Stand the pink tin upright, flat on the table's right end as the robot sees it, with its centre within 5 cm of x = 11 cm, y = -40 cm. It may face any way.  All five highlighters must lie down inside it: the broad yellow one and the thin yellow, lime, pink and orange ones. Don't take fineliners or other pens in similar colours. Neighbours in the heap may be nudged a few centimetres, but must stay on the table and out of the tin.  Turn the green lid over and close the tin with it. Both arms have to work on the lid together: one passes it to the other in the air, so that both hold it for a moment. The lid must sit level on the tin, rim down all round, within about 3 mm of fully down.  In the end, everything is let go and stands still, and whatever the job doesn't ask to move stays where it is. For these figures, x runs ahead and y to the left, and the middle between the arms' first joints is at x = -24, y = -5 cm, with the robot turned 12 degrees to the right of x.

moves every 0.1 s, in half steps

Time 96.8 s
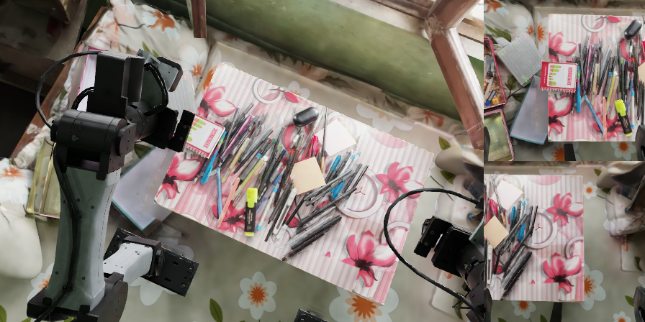C580 R585685252515590541593501464098 L463686304518589542594497465098

L479512499500500500495
L461526500500500500495
L429546498502502499490
L411550500508504498492
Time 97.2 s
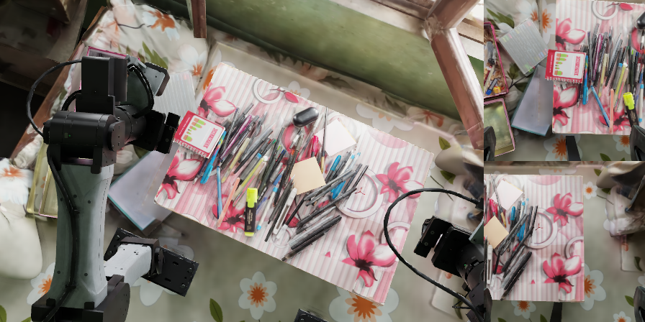C580 R585685252515590541593501464098 L454693302516591538595496469088

L403556501512508499488
L404556504515512500492
L407562508515516502488
L407562508515516502491
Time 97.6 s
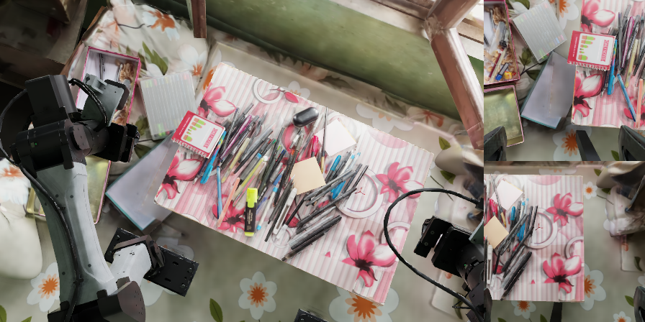C580 R585685252515590541593501464098 L436706300515592537596495474073

L409566507518516504487
L407568508516514506491
L407576508515512509490
L403578509515510511494
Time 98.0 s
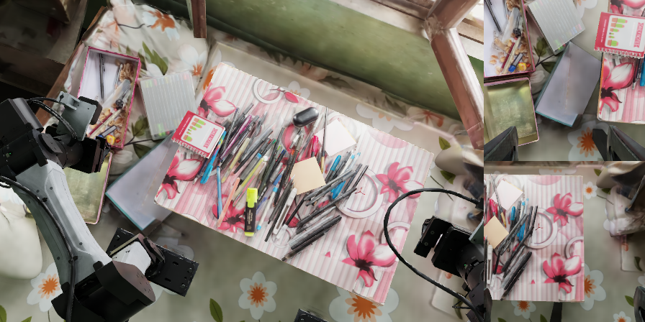C580 R585685252515590541593501464098 L420720297513591538597497474059

L403582507515508511493
L400582505516506512495
L400584503516504514493
L399584502515502517495
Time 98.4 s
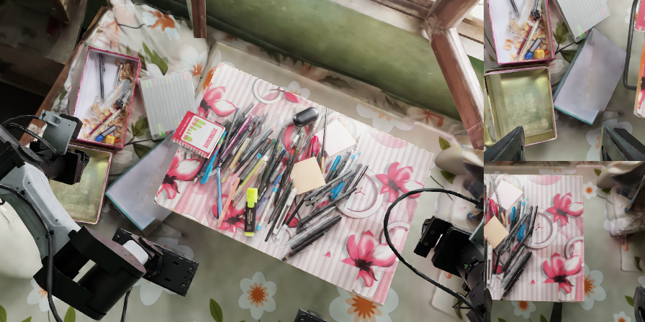C580 R585685252515590541593501464098 L405736294509592539597500477050

L401586501515500519494
L399588500516500521500
L400592495514498523493
L397592494514496523495
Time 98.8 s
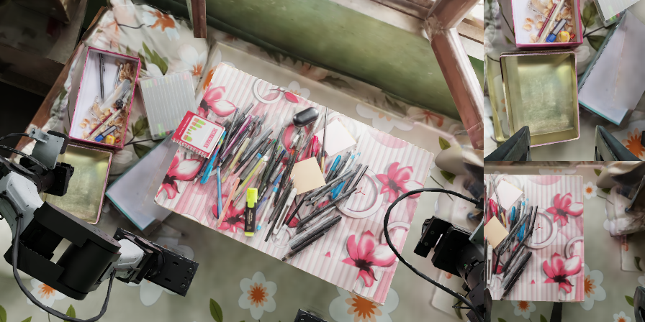C580 R585685252515590541593501464098 L393751291503591541598505481044

L397590494513494526493
L397588494513492526500
L410570497510494524500
L425552497510496522500
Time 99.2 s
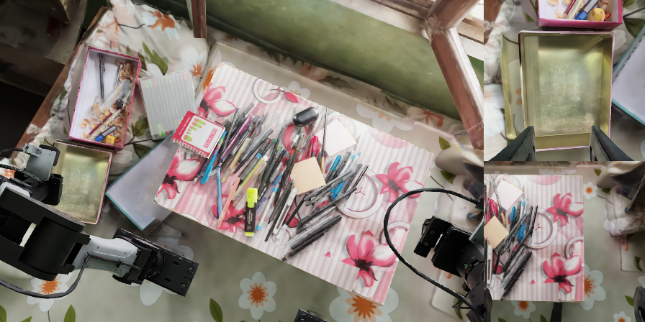C580 R585685252515590541593501464098 L379768287494590543598513488037

L447524503509500518500
L469506506507502513500
L483500506504502509500
L493500504
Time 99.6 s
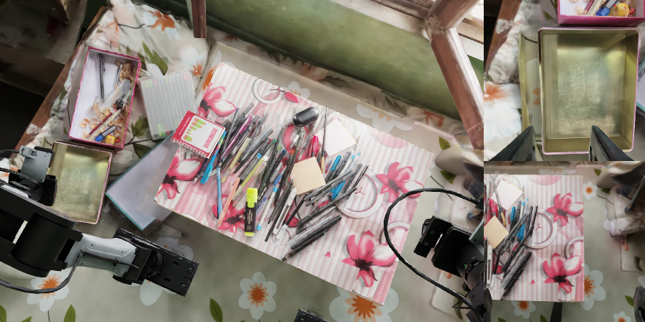C580 R585685252515590541593501464098 L374770288488589545597519488037

L496502501
hold
hold
hold
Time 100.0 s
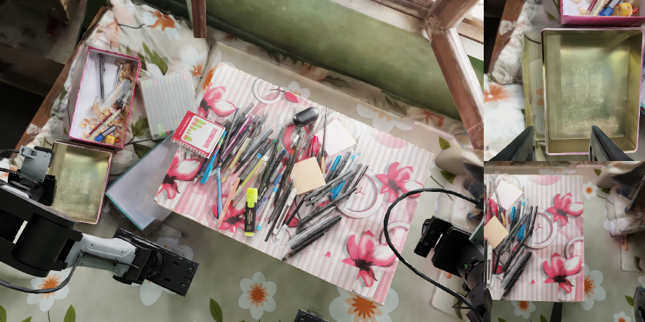C580 R585685252515590541593501464098 L374770288486588545597521488037

hold
L490520503512502497500
L477536508520504497500
L462558514532508498500
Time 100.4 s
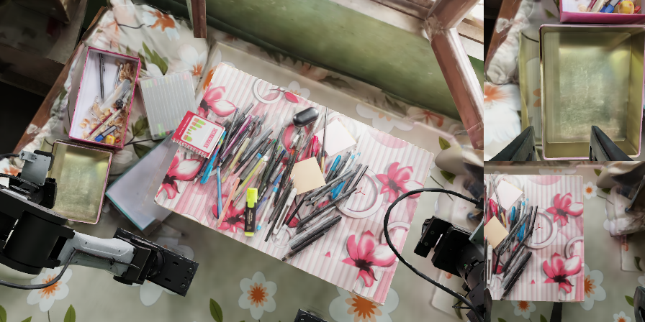C580 R585685252515590541593501464098 L373775287489587548598518489037

L447560526544510501500
L433562538548512508500
L425562546549512512500
L435564550537512513500
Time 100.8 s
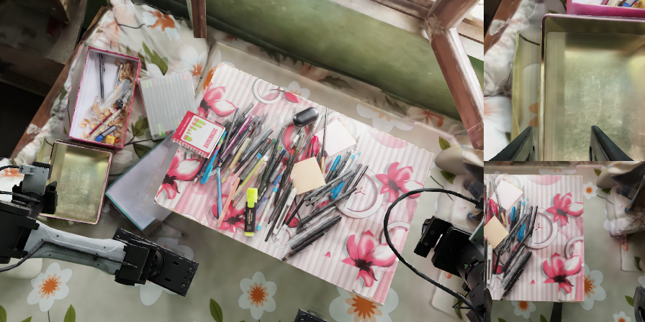C580 R585685252515590541593501464098 L366791288493578563598517491037

L446568547528510511500
L457560542520508511500
L464558536513506509500
L471548532510504508500
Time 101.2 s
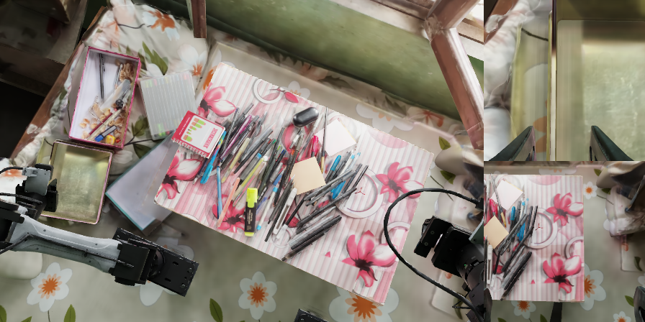C580 R585685252515590541593501464098 L361803292492573568597520490037

L474540527508502506500
L483520523507502504500
L491504519506502500500
L494494518506502500500
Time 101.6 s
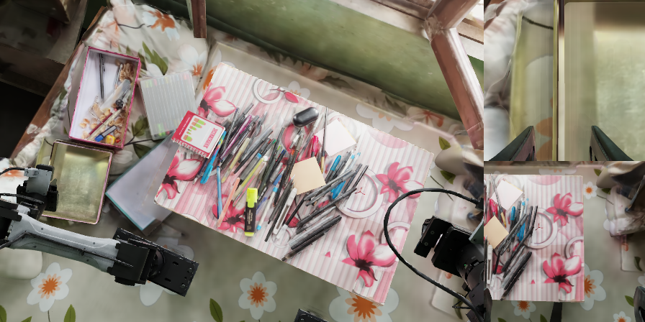C580 R585685252515590541593501464098 L358809293490572569597523490037

L496492518506502498500
L500494516
L500494516
L502496514
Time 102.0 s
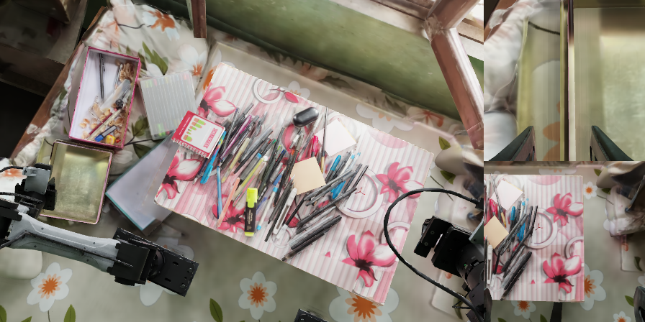C580 R585685252515590541593501464098 L357808294490571570597524490037

L504498509
L507502504
L506504500
L504504499
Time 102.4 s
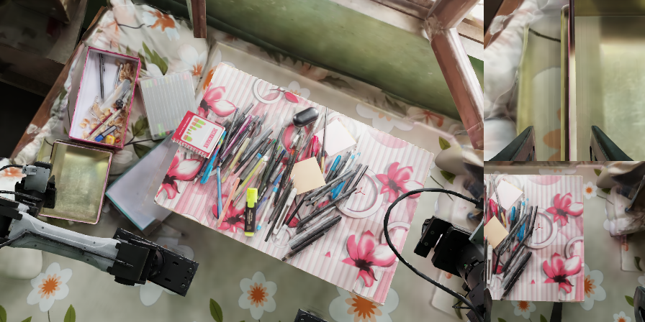C580 R585685252515590541593501464098 L357808295491570571597523490037

L503502497
hold
hold
L500500500500500500462
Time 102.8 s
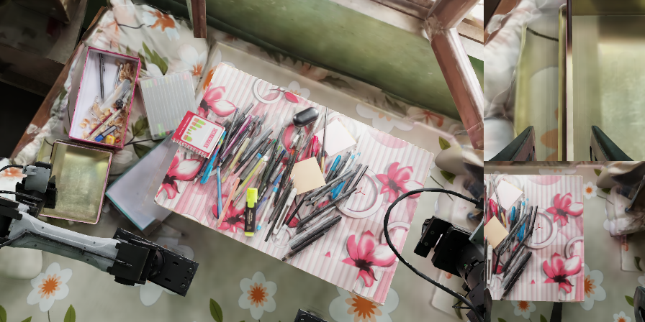C580 R585685252515590541593501464098 L357808295491570571597522490037

L500500500500500500462
L500500500501500502485
hold
hold
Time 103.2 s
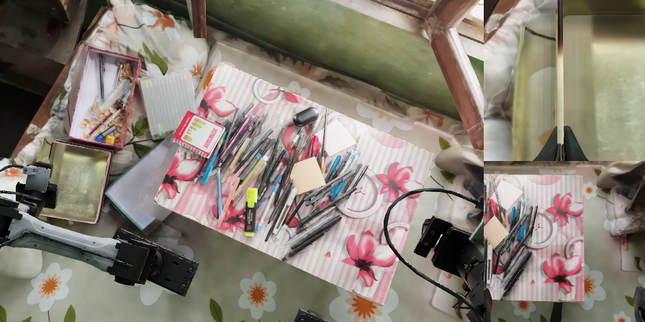C580 R585685252515590541593501464098 L358809295491570571597522490002

hold
L503480495
L506460492
L510440491498500501498
L508420492
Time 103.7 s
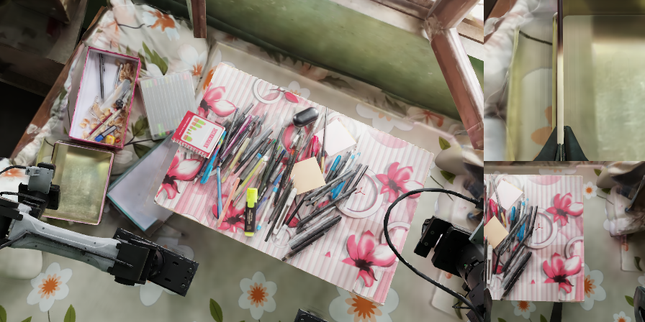C580 R585685252515590541593501464098 L361806294492571570597522489002

L515396500492504494498
L524382504489508488498
L534368510483512484498
L549364512478516479498
